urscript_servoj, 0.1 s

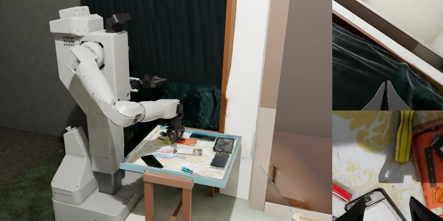R joints -58 -30 90 98 30 -3 79, 462 18 45, -1 -1 -100, 36 93 -1, 55. L joints -57 2 9 -148 -50 -10 -10, 303 261 343, 97 0 26, 22 -52 -83, 3. Camera 1020 -1649 877, -33 88 -34, 94 35 0
servoj([-1.0119, -0.5169, 1.5704, 1.7135, 0.5217, -0.0443, 1.3813]) # right
rq_move(99) # right
servoj([-0.9951, 0.0399, 0.1598, -2.5834, -0.8759, -0.1662, -0.1771]) # left
rq_move(247) # left

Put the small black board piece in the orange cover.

servoj([-1.0462, -0.5659, 1.5977, 1.7257, 0.5385, 0.1440, 1.3540]) # right
rq_move(100) # right
